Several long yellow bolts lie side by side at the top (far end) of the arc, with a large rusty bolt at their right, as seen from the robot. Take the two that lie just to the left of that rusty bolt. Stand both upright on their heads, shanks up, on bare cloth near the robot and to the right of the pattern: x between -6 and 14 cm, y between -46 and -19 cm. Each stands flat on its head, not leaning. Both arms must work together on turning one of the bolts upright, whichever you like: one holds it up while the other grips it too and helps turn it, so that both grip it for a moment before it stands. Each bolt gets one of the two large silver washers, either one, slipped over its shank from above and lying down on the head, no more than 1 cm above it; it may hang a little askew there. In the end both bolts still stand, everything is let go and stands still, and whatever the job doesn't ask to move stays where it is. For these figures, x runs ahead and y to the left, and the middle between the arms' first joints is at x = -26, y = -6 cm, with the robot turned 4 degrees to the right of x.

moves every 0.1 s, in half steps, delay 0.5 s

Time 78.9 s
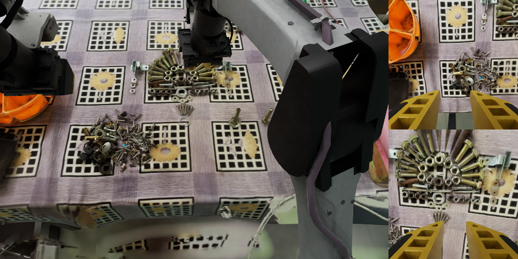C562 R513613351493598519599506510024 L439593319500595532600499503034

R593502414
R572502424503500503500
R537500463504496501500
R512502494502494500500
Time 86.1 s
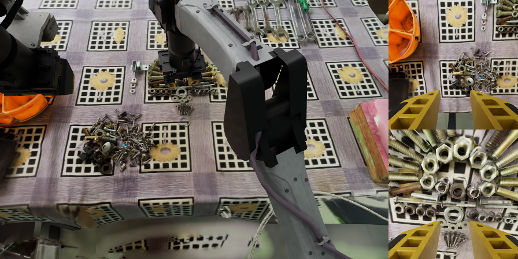C562 R495630353496600507599503516033 L439593319500595532600499503034

R500504498
R500504498
R500504498
R500504498
R502504498
R502504498
R496514499
R492522500498498500500
R495532495495498497500
R499536494493498496500
R501528496
R502518498496500499500
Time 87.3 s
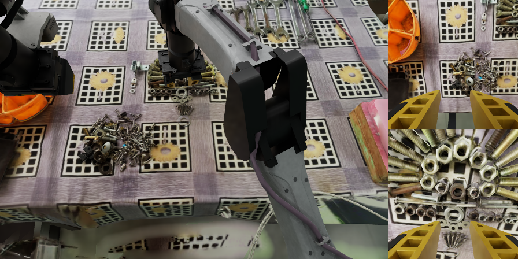C562 R495630353496600507599503516033 L439593319500595532600499503034

R502508498
R503508497
R502502498
hold
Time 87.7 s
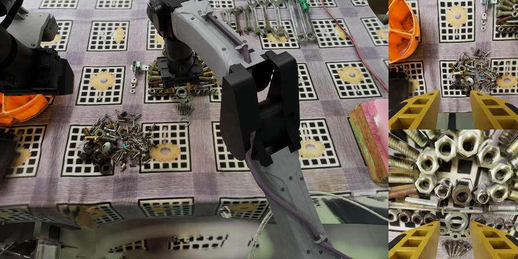C562 R494636352498600504599502516033 L439593319500595532600499503034

hold
hold
R503500495498500500508
R504500493496500499508
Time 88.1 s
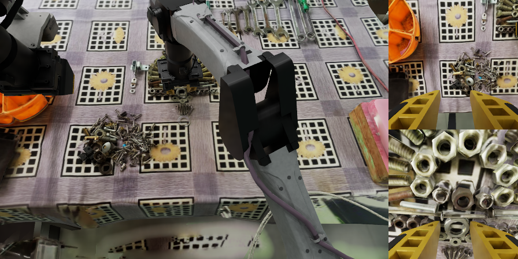C562 R494637353498600504599501516033 L439593319500595532600499503034

R504500493
R503500495
R500500500500500500493
R500498500500500500493
